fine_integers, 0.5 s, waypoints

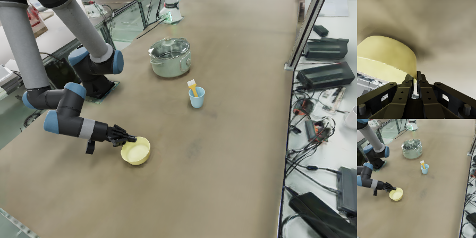R 423 -252 46, 66 42 -62, -68 69 -25, 5. Camera 838 -537 650, -34 56 -75, 91 41 -11
42266,-25219,4586,-9748,20256,1313,502

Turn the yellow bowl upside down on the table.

42289,-25039,7940,-11501,23401,1245,45
